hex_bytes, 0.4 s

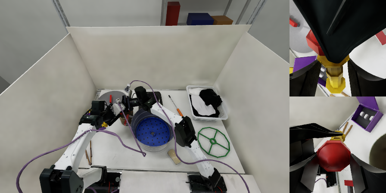R -186 647 438, -97 22 -5, 16 82 55, 56. L -230 678 413, 30 71 63, 63 35 -69, 47. Camera 873, -2 76 65, 100 2 0

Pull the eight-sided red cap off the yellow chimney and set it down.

8007FC7FC8087EF80BD3680081080B7EB8057F87CE
